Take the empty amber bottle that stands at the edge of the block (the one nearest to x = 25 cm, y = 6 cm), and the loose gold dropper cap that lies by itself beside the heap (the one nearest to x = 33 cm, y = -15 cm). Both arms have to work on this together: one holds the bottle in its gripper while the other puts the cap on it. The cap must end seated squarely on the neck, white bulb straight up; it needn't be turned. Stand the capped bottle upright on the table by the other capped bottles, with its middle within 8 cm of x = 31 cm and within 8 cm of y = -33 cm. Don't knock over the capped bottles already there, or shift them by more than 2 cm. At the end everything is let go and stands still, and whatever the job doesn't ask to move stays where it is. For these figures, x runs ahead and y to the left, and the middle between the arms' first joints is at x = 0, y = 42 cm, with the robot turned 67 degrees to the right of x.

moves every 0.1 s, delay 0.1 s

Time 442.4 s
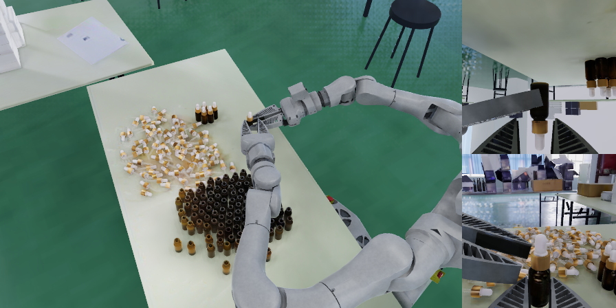C551 R514748490406525479478500598020e672742479 L516738483492527596400501491036e513691319

R486508523500508500490 L500486474
R484510525500509499490 L499490483
R483512525500509499490 L500494492
R482512525500509499490 L500497498
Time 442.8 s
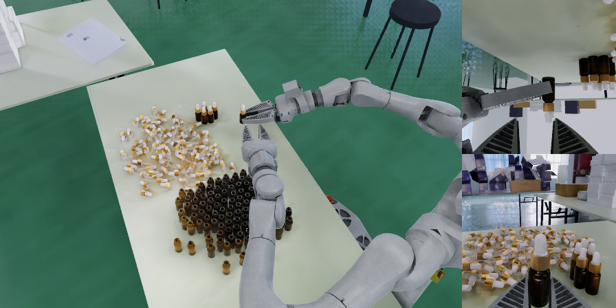C551 R508750500404525491491500600020e668743478 L517734475492527596400501491036e517690309

R482513525500509499490
R483513524500509499490
R485514522500508499490
R485516520500507499490e482510490
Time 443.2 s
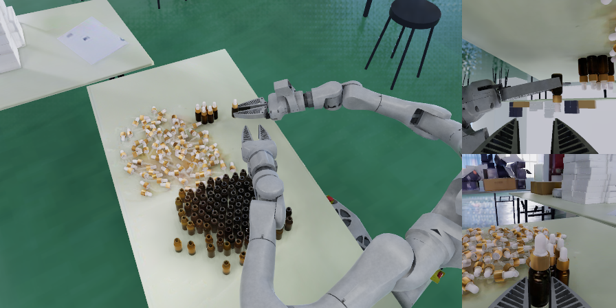C551 R501754512403525504504500600020e661746476 L517734474491527596400501491036e518690309

R487517517500506500490e483511490
R489521512499505500490
R493521509500504499490
R494521506500503499490
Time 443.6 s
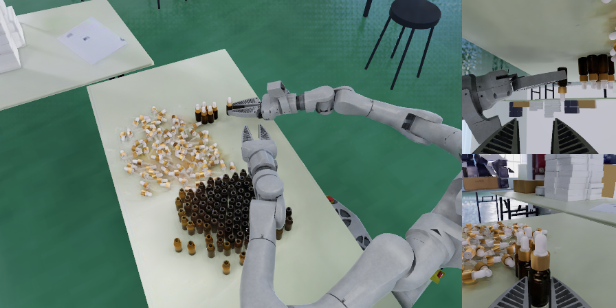C551 R497759519404525512513500599020e655749473 L517734474492527596400501491036e518689309

R497517502
R499515499
R500512499
R500510498
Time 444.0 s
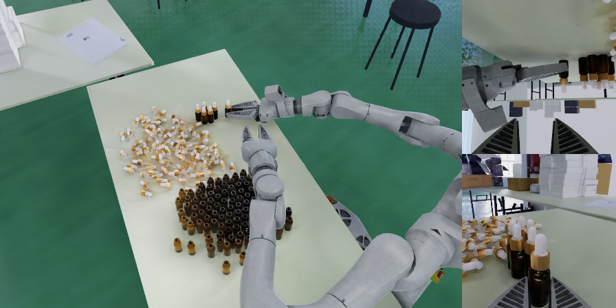C551 R496764521404525515515500599020e654750472 L517734474492527596400501491036e518689309

R499508497
R499506496
R500505496
R500505497
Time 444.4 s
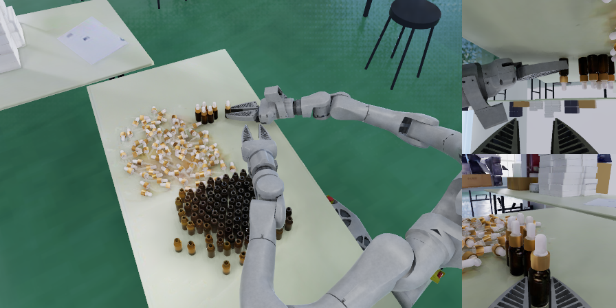C551 R496765521404525515515500599020e653750472 L517734474492527596400501491036e518689309

R500505497
R500503498
R500503498
R500502498
R500502499
R500502499
R500502499
R500502499
R500502500500500500521
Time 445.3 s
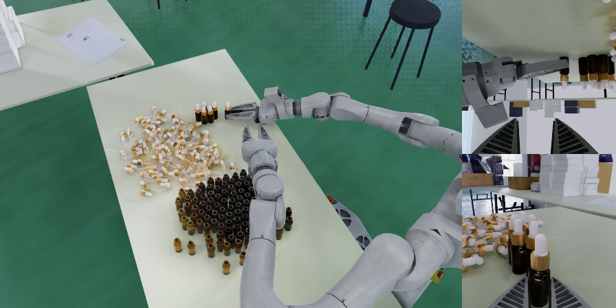C551 R495766520404525514515500599020e653751471 L517734474492527596400501491036e518689309

R501502500500500500521
R501500500500500500514
R500497502
R500497501
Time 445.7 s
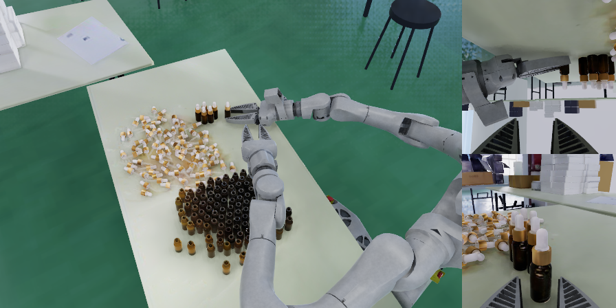C551 R496767520404526514515500599039e654751471 L517734474492527596400501491036e518689309

R500498501
R500498501
R507497500
R514496499
R527493498
R536490497
